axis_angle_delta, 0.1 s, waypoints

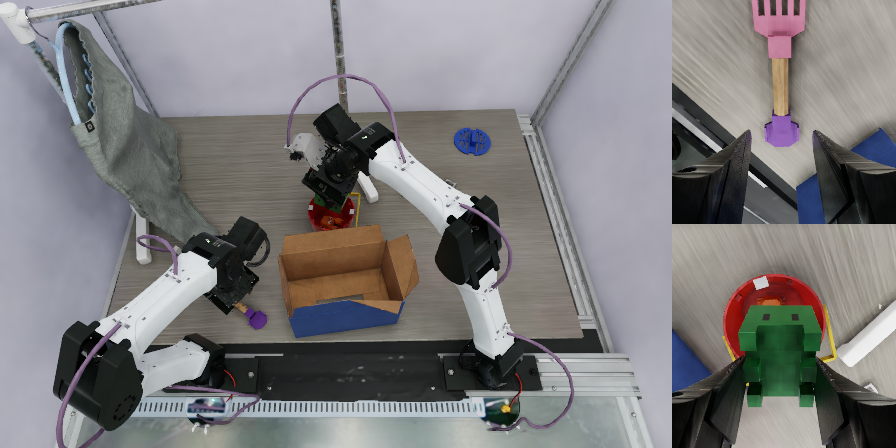R 377 33 156, 26 42 -87, 91 -40 7, 52. L 154 251 74, 20 27 -94, 80 -60 -1, 47. Camera -175 17 950, 51 1 -86, -1 -100 -2

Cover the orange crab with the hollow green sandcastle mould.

right position: 0.2 0.6 -2.0; rotation: -0.69 0.48 0.53 3.3; gripper: 1.1
left position: 0.0 0.0 0.0; rotation: -0.66 -0.50 -0.56 0.3; gripper: 4.6
